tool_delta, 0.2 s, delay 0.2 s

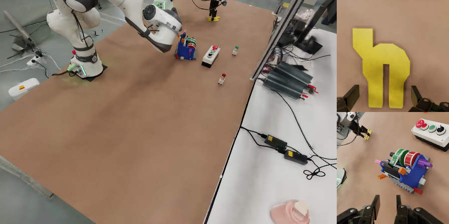R 63 632 1089, 36 66 66, 36 56 -75, 32. L 464 850 1771, 3 100 1, 11 1 -99, 84. Camera 863, 5 80 60, 100 -6 0

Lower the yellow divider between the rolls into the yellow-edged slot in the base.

R489502495498497499499 L501501503499500501499
